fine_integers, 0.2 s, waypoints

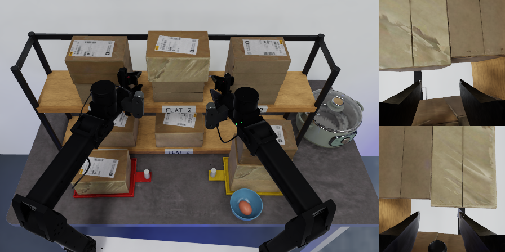R 434 -97 416, 89 45 -13, 14 1 99, 51. L 446 139 416, 91 -39 -14, -13 5 -99, 48. Camera -246 -16 1084, 61 -1 -79, 2 -100 2
43404,-9708,41644,10683,16450,14911,5059,44628,13893,41612,-10712,16246,-14121,4834

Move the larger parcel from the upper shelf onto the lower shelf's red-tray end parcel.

43768,-11591,43646,10237,16195,15107,4970,46876,13344,43906,-10826,15430,-14403,4938
